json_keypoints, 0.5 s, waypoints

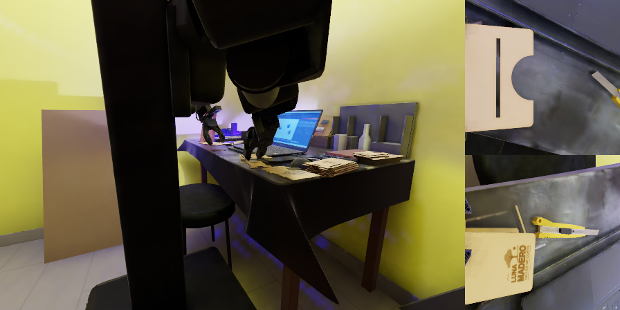R 175 -14 52, 26 72 -64, 96 -27 9, 31. L 184 412 41, 18 -48 -86, -94 -35 -1, 88. Camera -208 -630 198, 42 89 -20, 91 -43 0
{"right": {"points": [143.4, -100.5, 128.8, 149.9, -7.0, 49.6, 199.2, -20.6, 54.2]}, "left": {"points": [161.8, 469.2, 144.5, 133.4, 393.0, 41.1, 234.2, 430.5, 41.8]}}

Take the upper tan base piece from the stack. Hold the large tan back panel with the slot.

{"right": {"points": [144.6, -100.5, 133.5, 165.8, -10.9, 55.9, 185.0, -16.1, 57.7]}, "left": {"points": [160.2, 464.4, 152.5, 151.4, 397.0, 48.0, 215.2, 417.7, 50.9]}}
